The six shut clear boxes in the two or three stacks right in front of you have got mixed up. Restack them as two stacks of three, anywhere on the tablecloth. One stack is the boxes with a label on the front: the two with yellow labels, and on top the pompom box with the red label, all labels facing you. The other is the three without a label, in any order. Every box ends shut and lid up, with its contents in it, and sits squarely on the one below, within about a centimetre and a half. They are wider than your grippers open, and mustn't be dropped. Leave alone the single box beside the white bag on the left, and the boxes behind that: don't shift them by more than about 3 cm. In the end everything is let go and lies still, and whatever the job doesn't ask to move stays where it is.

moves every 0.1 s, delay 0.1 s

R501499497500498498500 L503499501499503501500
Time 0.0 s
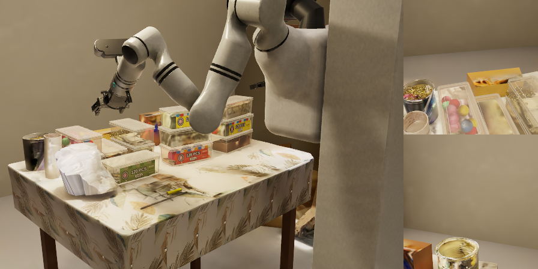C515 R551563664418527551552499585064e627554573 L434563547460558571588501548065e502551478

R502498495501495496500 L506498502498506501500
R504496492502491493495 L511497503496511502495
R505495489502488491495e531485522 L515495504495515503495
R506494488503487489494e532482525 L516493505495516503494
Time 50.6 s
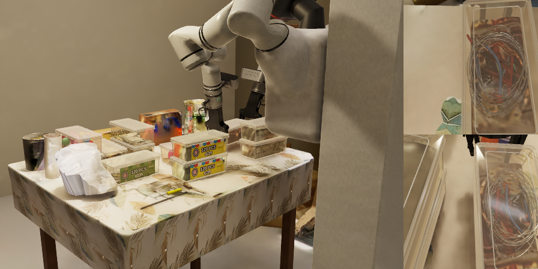C515 R540601642468593479424488564030e605523624 L513603608510595530577512437032e492521532

R492496492498499502500 L509494508503501498500
R492496492498499503500 L509494508503501498500
R493487491498499503500 L509485507503501498500
R494478490498499502500 L510476507503501498500
R496462490498499502500 L511460507503502498500
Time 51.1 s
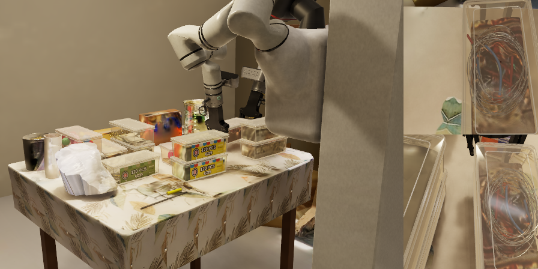C515 R540598642468593480424488564030e607521625 L513599608510595530577512437032e491518533

R497450489498499503500 L513449506503502498500
R504446484498501503500 L518444502503503498500
R511447479498502503500 L524445498503505498500
R517464475498502503500 L529461495503507498500
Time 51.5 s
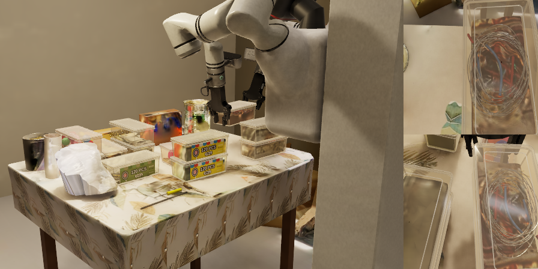C515 R545579638468593481427488567030e614517626 L517580605510595529575512435032e488512533

R520479473498503503500 L531476493503507497500
R522486470498504502500 L533484491503507497500
R511490479498502503500 L525488497503505497500
R511493479498501503500 L525491497503505497500
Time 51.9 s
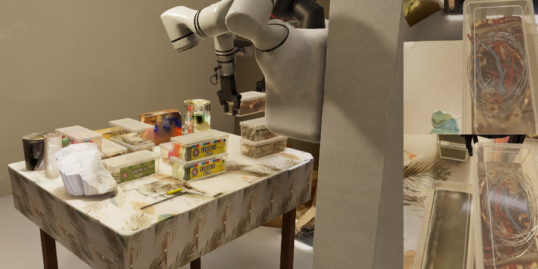C515 R555574631467593483431488572030e627516624 L525575600512595528570512430032e487509534

R516493474498503503500 L530491493503506497500
R519493472498503503500 L532492491503507497500
R509495479497501503500 L524494496502505497500
R505499483497500502500 L521499498502504497500
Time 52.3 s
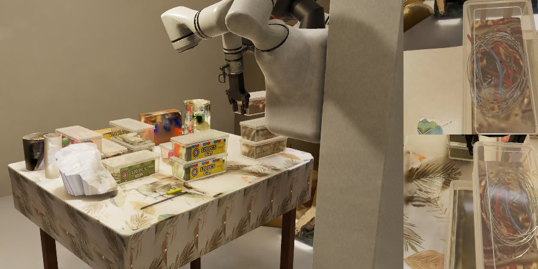C515 R563573625465593485435488575030e636518620 L531574596514595528566512426032e487509534

R505502483498501503500 L521502498503504497500e505511500
R505503483498501503500 L521503498503504497500e505512500
R502502485498501503500 L519502499502503497500
R497499488498500503500 L515499502502502497500
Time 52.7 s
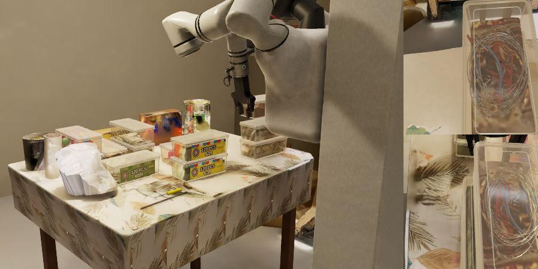C515 R568575621465593486438488577030e641519616 L535576593515595528563512424032e488512533

R493501491498499503500 L512500504502501497500
R491503492499499503500 L510502505502501497500
R492504492499499503500 L511503505502501497500
R492503493498498503500 L511503505503501497500
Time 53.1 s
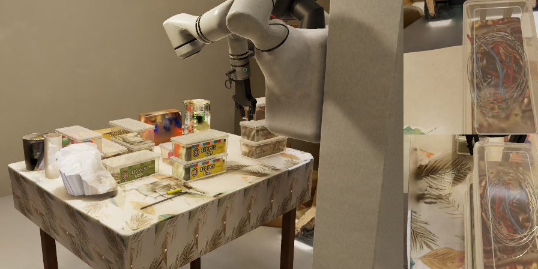C515 R569577620465593487439488578030e643520614 L536578592515595527563512423032e489513533

R492503493498498503500 L511503505503501497500
R492504493498499503500 L511503506503501497500
R492501493498499503500 L511500506502501497500
R492499493498499503500 L511497506502502497500
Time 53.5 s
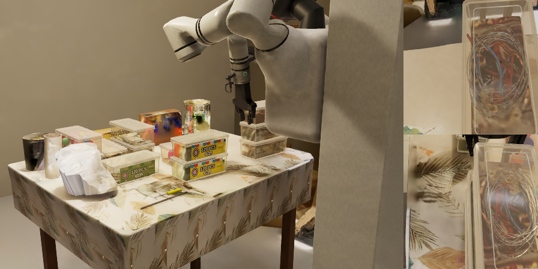C515 R569579620465593486438488578030e643522613 L536581592515595527563512423032e489515533

R493498493498499503500 L511495506503502497500
R493498493498499503500 L512495505503501497500
R493497493498498502500 L512495505503501497500
R493497493499498502500 L511496505502501497500
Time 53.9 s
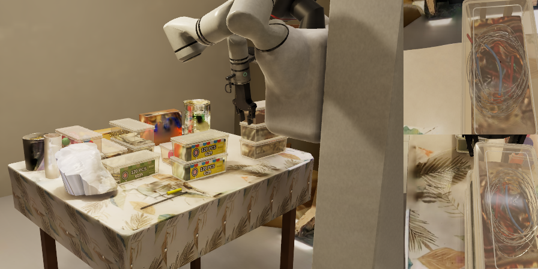C515 R569580620464592486439488578030e643522613 L536581592515595527563512423032e489515533

R492497493499499502500e497505499 L511496505502501497500
R493497493498499503500 L511495505502501497500
R493497493498498503500 L511495505503502497500
R493497493498499502500 L511495505503502497500
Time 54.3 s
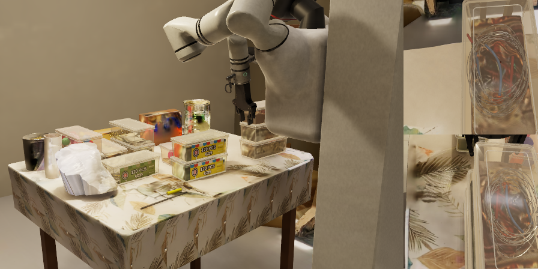C515 R569580621464592486438488578030e643523613 L536581592515595527563512423032e489515533

R496497496 L508496503502501497500
R499498499500498501500 L504496500501501498500
R503499502 L500497497501501499500
R505499505501500499500 L495498495500500500500
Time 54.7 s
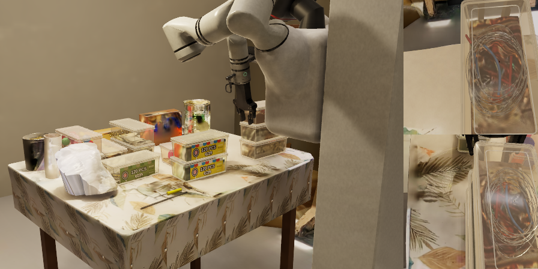C515 R569580620464592486438488577030e643522613 L536581592516595528562512423032e488515532

R507490506 L493489495
R507481506 L492479495
R500468503 L489466497
R494459501 L485459496
